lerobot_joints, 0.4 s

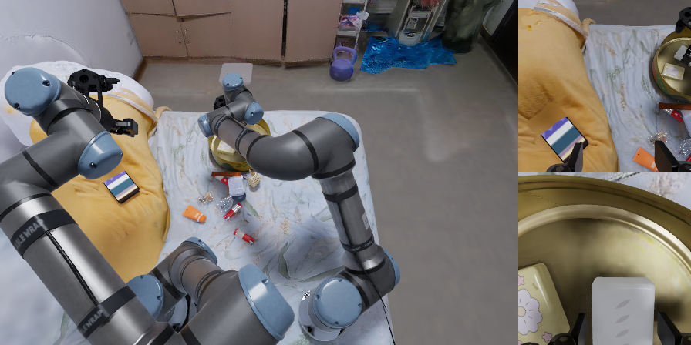R joints -57 -134 -72 -60 86 -23, 724 42 67, 9 -3 -100, 82 -56 9, 64. L joints -44 -53 -110 -85 71 40, 372 323 467, 48 3 -88, 4 -100 -1, 65. Camera -133 -48 1048, 55 0 -83, 1 -100 0
{"right_j1.pos": -56.8, "right_j2.pos": -134.3, "right_j3.pos": -71.8, "right_j4.pos": -60.5, "right_j5.pos": 85.6, "right_j6.pos": -22.9, "right_grip.pos": 74, "left_j1.pos": -43.9, "left_j2.pos": -53.3, "left_j3.pos": -109.9, "left_j4.pos": -84.9, "left_j5.pos": 71.3, "left_j6.pos": 40.1, "left_grip.pos": 74}

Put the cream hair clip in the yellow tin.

{"right_j1.pos": -56.5, "right_j2.pos": -131.7, "right_j3.pos": -70.6, "right_j4.pos": -64.2, "right_j5.pos": 85.6, "right_j6.pos": -22.6, "right_grip.pos": 74, "left_j1.pos": -43.9, "left_j2.pos": -53.3, "left_j3.pos": -109.9, "left_j4.pos": -84.9, "left_j5.pos": 71.3, "left_j6.pos": 40.1, "left_grip.pos": 74}
